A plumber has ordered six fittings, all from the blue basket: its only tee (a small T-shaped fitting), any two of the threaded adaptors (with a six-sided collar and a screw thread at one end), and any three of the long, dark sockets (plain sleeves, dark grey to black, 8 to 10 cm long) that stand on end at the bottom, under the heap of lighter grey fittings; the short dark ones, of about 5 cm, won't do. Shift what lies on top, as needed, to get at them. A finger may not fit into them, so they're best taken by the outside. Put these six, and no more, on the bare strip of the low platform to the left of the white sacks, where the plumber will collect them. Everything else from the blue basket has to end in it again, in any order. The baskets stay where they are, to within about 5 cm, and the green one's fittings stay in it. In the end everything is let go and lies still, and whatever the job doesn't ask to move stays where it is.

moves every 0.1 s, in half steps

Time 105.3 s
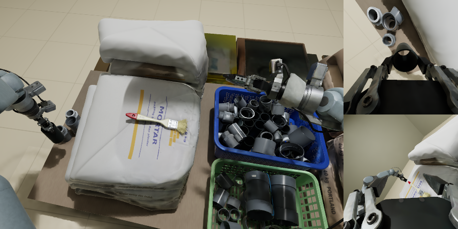C557 R541621357411515542538576553094e611569248 L364712359497600499577501436057e397581295

R635706592515508435500e461522597
R644714576514498427500e454532602
R646712556515488422500e451544605
R641702536514476421500e446556603
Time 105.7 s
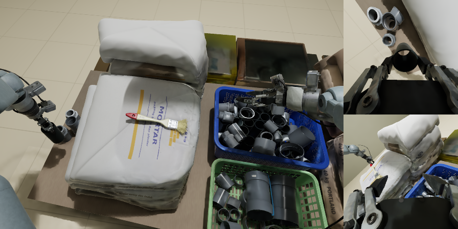C557 R564659369424550543565545562094e603574266 L364712359497600499577501436057e397581295

R632686518510464422500e444566599
R617664507506454428500e443574591
R599642498502448434500e444578580
R582618496500448441500e447576566
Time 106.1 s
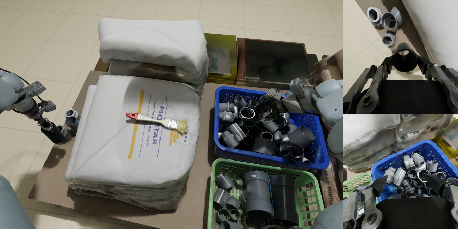C557 R588693370449582525554508584094e591588284 L364712359497600499577501436057e397581295

R563594497497450450500e451570552
R545572496497456461500e459562540
R531550497496466472500e470548528
R518528498496480484500e482528515
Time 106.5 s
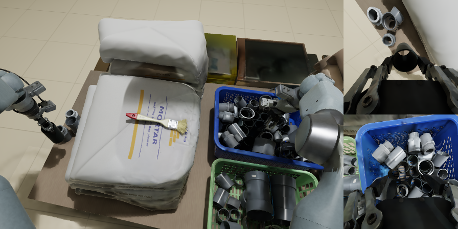C557 R598709369470595509524498597094e583600293 L364712359497600499577501436057e397581295

R507512502500492494500e492512507
R503504501
hold
hold
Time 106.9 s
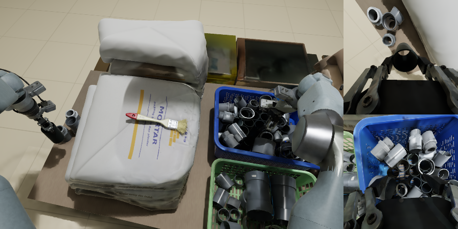C557 R599710369471595509522497598094e582602293 L364712359497600499577501436057e397581295

hold
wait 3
R494520502497500499469 L500530500
R487540505495500498469 L500560500
R485542501495500498478 L500558494
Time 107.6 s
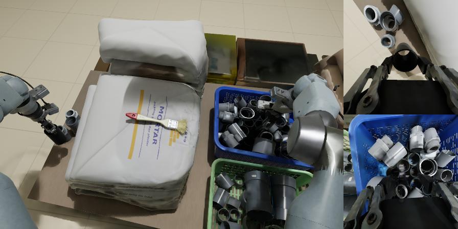C557 R597714370473596507521499598068e581606294 L364719359497600499577501436057e397585297

R484542504497500499493 L498556494
R486544507497502499500 L499564503
R488536502 L499550498
R488534502497500499500 L496548495
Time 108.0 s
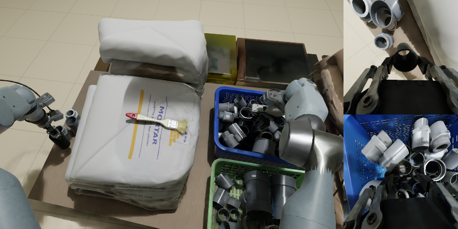C557 R595721370474596505522501598064e580612296 L364730359497600499577501436057e397593300

R489534504 L497552503
R486530503e506530498 L499546496
R492524501e509524497 L497538497
R493518505 L496532501
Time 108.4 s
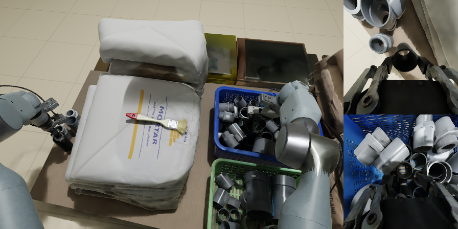C557 R593726371474597505521501598064e580616296 L364738360497600499577501436057e397599302

R498518501 L497530499
R500516500 L497524499
R498512501 L498520501
R497510499 L497516499
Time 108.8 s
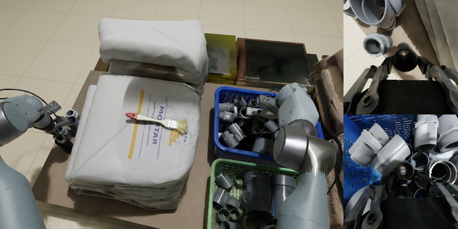C557 R593729371474597505521501598064e580619296 L364743359497600499577501436057e397603303

R498506501 L497510499
R497506499 L498508501
R497506499 L498508501
R497506499 L497510499
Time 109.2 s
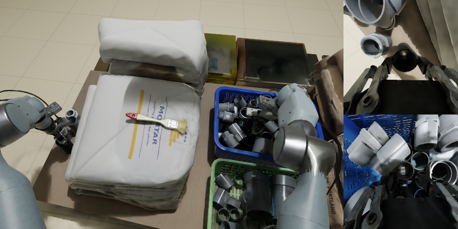C557 R593730371474597505521501598064e580619296 L364745359497600499577501436057e397605303

R496506499 L498510501
R496504501e509510497 L498506501
R496504501e509510497 L498504501502500499518
R497502503 L498506501502500499518
